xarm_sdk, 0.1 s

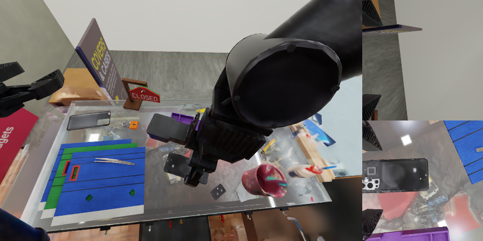R 251 -47 234, 4 4 -100, 93 -37 2, 91. L 483 346 403, 94 -22 -24, -23 -97 -2, 103. Camera 164 26 656, 50 -10 -86, -8 -99 7
right.set_servo_cartesian([251.0, -46.6, 234.1, 178.9, -3.0, 68.2])
right.set_gripper_position(755)
left.set_servo_cartesian([483.3, 346.2, 403.2, -176.2, -75.9, -17.0])
left.set_gripper_position(850)

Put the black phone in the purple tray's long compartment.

right.set_servo_cartesian([248.2, -41.0, 228.1, 179.6, -1.7, 68.7])
right.set_gripper_position(753)
